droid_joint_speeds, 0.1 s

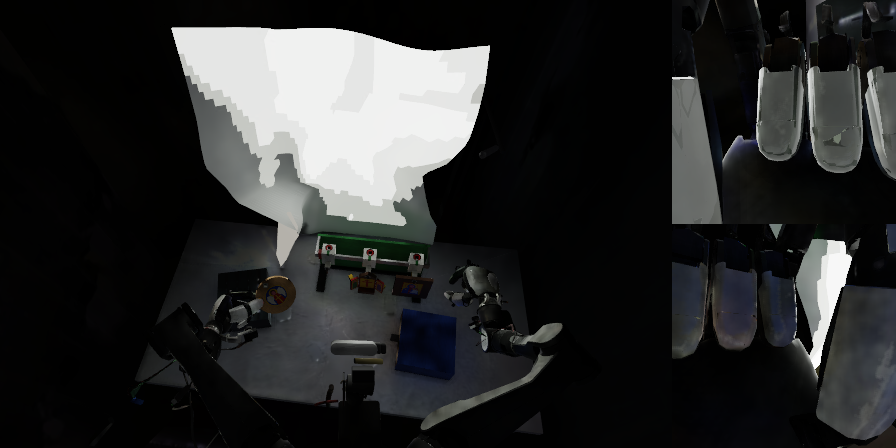R joints -67 -35 49 -137 -60 137, 428 -311 167, 41 80 -45, -91 38 -15, 22, tips 44 96 68, 47 48 74, 26 76 7, 41 75 -7, 54 72 -21. L joints 91 -42 52 -33 -65 -46, 395 250 191, 59 -65 47, 76 26 -59, 9, tips 46 -87 64, 44 -52 67, 25 -71 7, 30 -78 -17, 51 -69 -22. Camera -93 22 1288, 56 0 -83, -2 -100 -2

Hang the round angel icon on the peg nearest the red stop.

[0.00, 0.00, 0.00, 0.00, 0.00, 0.00, 0.70, 0.000, 0.000, 0.000, 0.000, 0.000, 0.000, 0.000, 0.000, 0.000, 0.000, 0.000, 0.000, 0.000, 0.000, 0.000, -0.32, -0.03, 0.02, 0.05, 0.11, 0.29, 1.00, 0.000, 0.000, 0.000, 0.000, 0.000, 0.000, 0.000, 0.000, 0.000, 0.000, 0.000, 0.000, 0.000, 0.000, 0.000]
